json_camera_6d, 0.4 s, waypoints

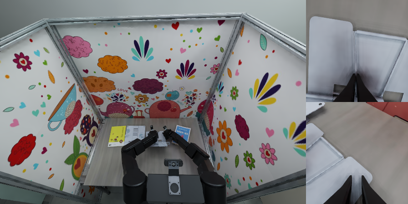R 116 334 1382, -50 2 87, 74 -52 44, 16. L 1 378 1344, -1 48 88, 99 -15 9, 3. Camera 1254, -3 -68 -73
{"right": {"position": [0.116, 0.334, 1.382], "rotation": [-0.455, -0.856, -0.245, 0.736, -0.516, 0.438], "gripper": 0.016}, "left": {"position": [0.001, 0.378, 1.344], "rotation": [-0.170, -0.867, 0.469, 0.985, -0.147, 0.087], "gripper": 0.003}}

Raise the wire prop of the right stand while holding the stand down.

{"right": {"position": [0.118, 0.342, 1.385], "rotation": [-0.466, -0.857, -0.221, 0.738, -0.514, 0.437], "gripper": 0.016}, "left": {"position": [-0.001, 0.349, 1.331], "rotation": [-0.166, -0.747, 0.643, 0.986, -0.117, 0.117], "gripper": 0.001}}
